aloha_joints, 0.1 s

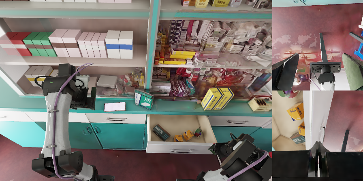R joints -49 86 34 -22 -17 37, 207 -405 208, 40 -1 -92, -91 -11 -39, 0. L joints 12 87 110 -88 6 11, 276 314 510, 44 -2 -90, -2 -100 1, 87. Camera -100 46 1067, 67 3 -75, 4 -100 0
[0.202, 1.512, 1.915, -1.530, 0.105, 0.189, 1.00, -0.862, 1.501, 0.592, -0.375, -0.302, 0.642, 0.00]

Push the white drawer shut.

[0.202, 1.512, 1.915, -1.530, 0.105, 0.189, 1.00, -1.011, 1.529, 0.467, -0.187, -0.480, 0.529, 0.00]
